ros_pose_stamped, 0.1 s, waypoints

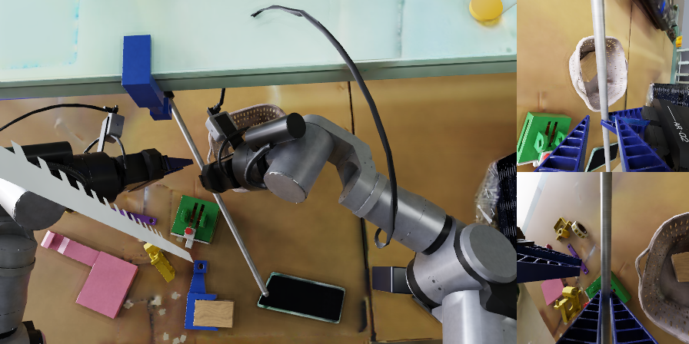R 432 104 167, 14 62 -77, 51 -71 -49, 12. L 448 149 197, 37 -66 -65, 9 -67 73, 35. Camera 253 2 924, 24 0 -97, 0 -100 0
right_pose: {position: {x: 0.4324, y: 0.1045, z: 0.1675}, orientation: {x: -0.913, y: -0.228, z: -0.152, w: 0.304}}
right_gripper: {position: 0.0119}
left_pose: {position: {x: 0.4480, y: 0.1493, z: 0.1972}, orientation: {x: 0.901, y: 0.118, z: 0.156, w: 0.387}}
left_gripper: {position: 0.0347}

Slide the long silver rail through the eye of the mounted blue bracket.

right_pose: {position: {x: 0.4329, y: 0.1046, z: 0.1675}, orientation: {x: -0.913, y: -0.227, z: -0.152, w: 0.304}}
right_gripper: {position: 0.0000}
left_pose: {position: {x: 0.4573, y: 0.1281, z: 0.1791}, orientation: {x: 0.900, y: 0.116, z: 0.158, w: 0.390}}
left_gripper: {position: 0.0340}
